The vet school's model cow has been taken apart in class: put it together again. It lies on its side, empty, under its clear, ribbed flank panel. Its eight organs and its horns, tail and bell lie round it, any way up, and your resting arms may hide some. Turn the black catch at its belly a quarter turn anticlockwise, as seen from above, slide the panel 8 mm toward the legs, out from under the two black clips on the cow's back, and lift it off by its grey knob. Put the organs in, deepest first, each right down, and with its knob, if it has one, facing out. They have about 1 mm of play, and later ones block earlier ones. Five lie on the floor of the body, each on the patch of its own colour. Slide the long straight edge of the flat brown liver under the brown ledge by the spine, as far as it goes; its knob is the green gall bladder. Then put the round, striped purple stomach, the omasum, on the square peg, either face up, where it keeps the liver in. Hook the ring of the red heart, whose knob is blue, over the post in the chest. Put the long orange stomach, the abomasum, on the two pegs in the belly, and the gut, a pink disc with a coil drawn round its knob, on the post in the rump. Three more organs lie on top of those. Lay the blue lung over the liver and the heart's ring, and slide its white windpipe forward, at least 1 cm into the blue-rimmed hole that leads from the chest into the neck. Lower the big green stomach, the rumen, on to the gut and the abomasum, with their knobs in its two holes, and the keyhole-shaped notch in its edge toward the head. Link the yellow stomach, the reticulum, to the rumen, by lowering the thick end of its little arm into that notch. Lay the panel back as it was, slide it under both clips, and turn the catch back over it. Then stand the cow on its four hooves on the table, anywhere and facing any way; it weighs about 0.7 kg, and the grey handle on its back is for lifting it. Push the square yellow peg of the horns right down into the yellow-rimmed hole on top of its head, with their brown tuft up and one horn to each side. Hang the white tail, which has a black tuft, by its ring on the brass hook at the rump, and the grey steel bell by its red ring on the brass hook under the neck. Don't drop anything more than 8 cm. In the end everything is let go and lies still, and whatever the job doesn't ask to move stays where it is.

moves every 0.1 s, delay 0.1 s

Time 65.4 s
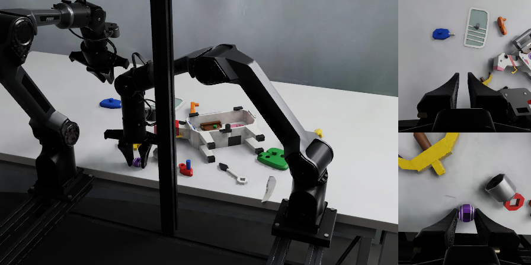C529 R458686538501600499596499472030 L436642577515588545594501466015

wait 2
R501485500
R502470501500499501490
R510465512501496502490
R516464524503493503490
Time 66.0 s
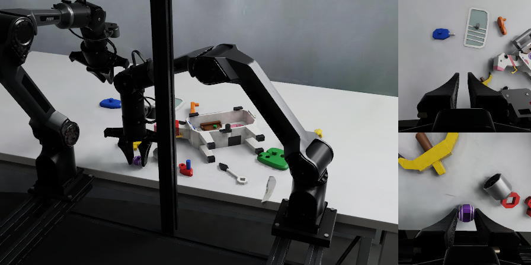C529 R458683538502600499596498473030 L436642577515588545594501466015

R520467532503491504490
R514477523502493503490
R516479522503492503490
R519478524503490503490
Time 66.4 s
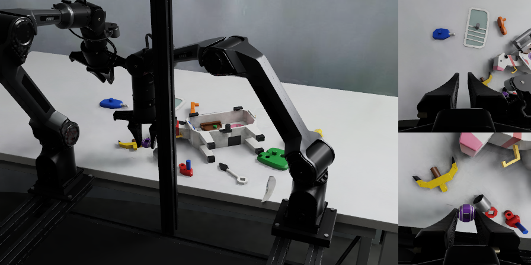C529 R464676547499600501598501480030 L436642577515588545594501466015

R524476528504488503490
R519482521503492502490
R522485519502492501490
R526486520502491501490
